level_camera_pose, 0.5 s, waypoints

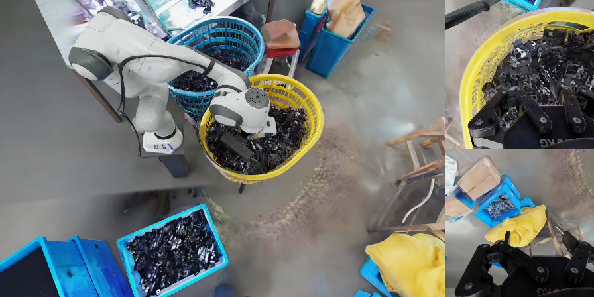R 407 714 -339, 46 88 7, -10 -2 99, 88. L 98 827 363, 0 100 -1, -74 1 67, 49. Camera 1688, 0 92 40, 100 0 0
R602679165546588507490498599088 L524707341500600499426501567049

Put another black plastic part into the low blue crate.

L538716357500600500416500554049
